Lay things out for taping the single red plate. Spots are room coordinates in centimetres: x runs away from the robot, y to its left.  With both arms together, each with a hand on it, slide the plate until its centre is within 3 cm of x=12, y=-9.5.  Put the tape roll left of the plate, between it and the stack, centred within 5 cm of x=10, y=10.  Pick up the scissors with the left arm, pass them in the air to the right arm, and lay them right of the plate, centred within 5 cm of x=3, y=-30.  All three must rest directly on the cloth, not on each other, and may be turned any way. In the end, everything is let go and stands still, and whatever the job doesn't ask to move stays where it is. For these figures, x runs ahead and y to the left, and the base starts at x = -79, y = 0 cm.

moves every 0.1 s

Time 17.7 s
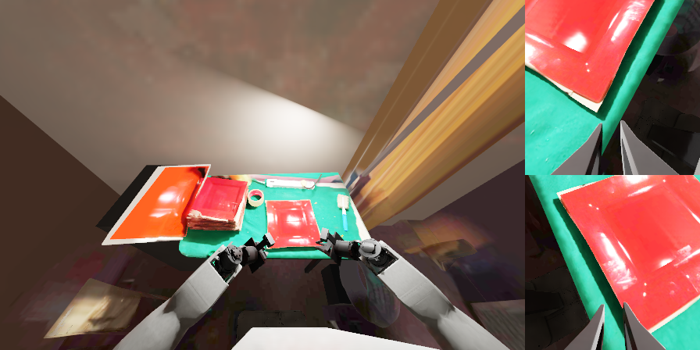C546 R556672304442575533545495589016e636627189 L503672299555578530546502411016e401637201 E500547

R500505500498491496500 L512504508500510503500e493498535
R501504502498493497494 L511503507500509502494e495498531
R498506497497492497494 L512506503498509502494
R495507494496491497500 L513506502498509502500
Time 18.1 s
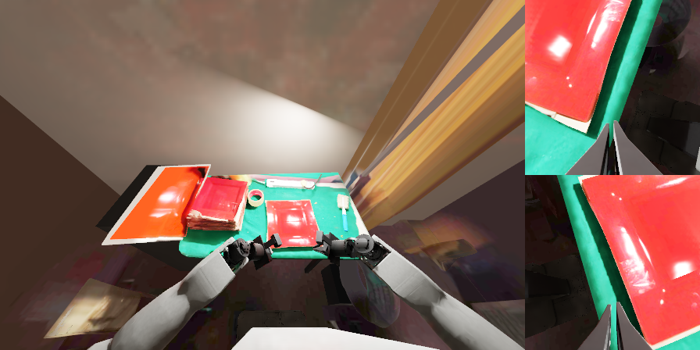C546 R553675301442578521533499594005e640625196 L509675298556581520533500406005e400637212 E500547

R499503500499493497500 L510502506500506502500
R503502504500497498500 L505500505501503501500
R502502502499497498495 L504501504501503501495
R499503498498496498495 L507502500499504500495
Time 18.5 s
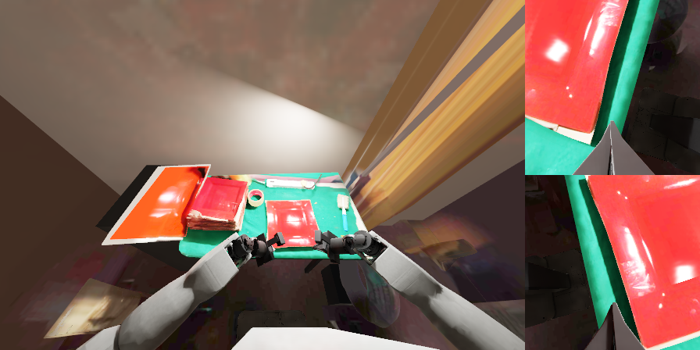C546 R553675301443580517527499596000e642624200 L511676300555582517527501404000e400637218 E500547

R499504497498496498500 L508504499499504501500
R500503501499497499500 L507501503500504501500
R500504500499496499500 L507501503500504500500
R501503501499497498500 L506501503500503500500
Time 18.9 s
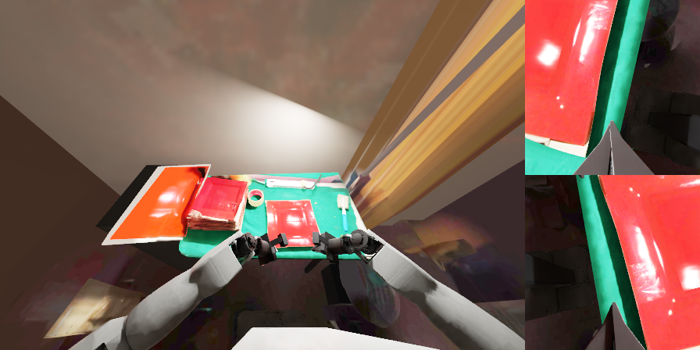C546 R552676300443581512522500598000e642624203 L513676300556582513522500402000e401637222 E500547

L503500502
R502500501
R502501501
R502502500
R502501500
R502501501
R501501500
R502501500
R502501501
R501501500
hold
R502501501
R502501501
R502510503 L500509501
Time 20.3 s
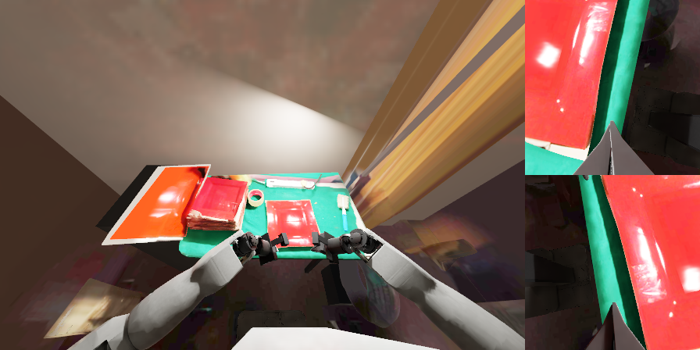C546 R552676300443582512521500598000e642624204 L514677300556582513521501402000e401637223 E500547

R502518505 L500518503
R502523509 L500523506
R500522510 L500521509
R500512515 L500512513
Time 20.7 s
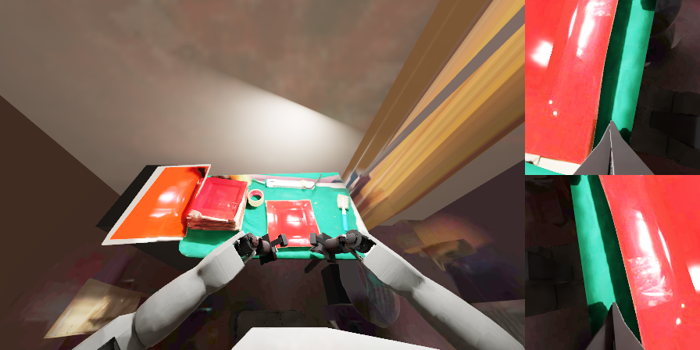C546 R553684303444582511520501598000e640626206 L514684302556582511521500402000e403638223 E500547

R501504519 L500504517
R501499522 L500498521
R502499523 L501499522
R503500525 L501500523
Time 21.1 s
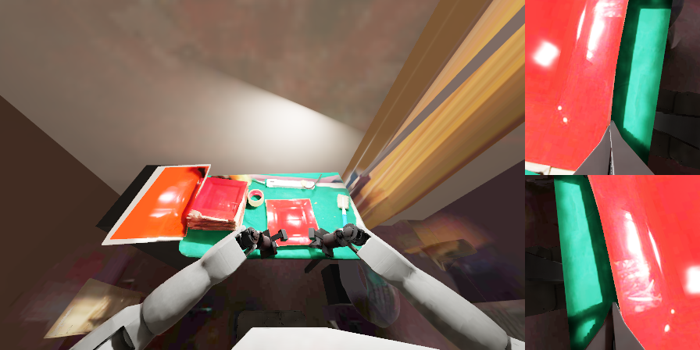C546 R553685308443582508519503598000e638628211 L515685307556582510520498402000e406638228 E500547

R503500525 L500500524
R504500526503501500500 L499500525
R504500527503501500500 L499499525
R504500523 L499500522
